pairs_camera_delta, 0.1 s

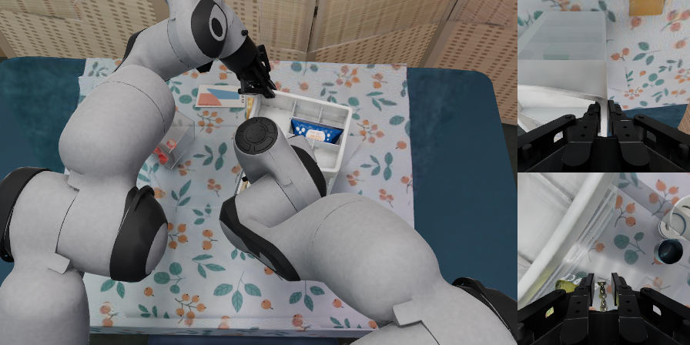R 42 46 1059, 14 32 94, 38 86 -35, 21. L 21 -184 1069, 52 49 70, 26 -87 41, 8. Camera 1142, 1 -42 -91

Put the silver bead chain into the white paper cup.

R: position x=+0 y=+0 z=+0 rotation rx=+0.0 ry=+0.2 rz=+0.4 grip=-21 | L: position x=+0 y=+0 z=+0 grip=-8
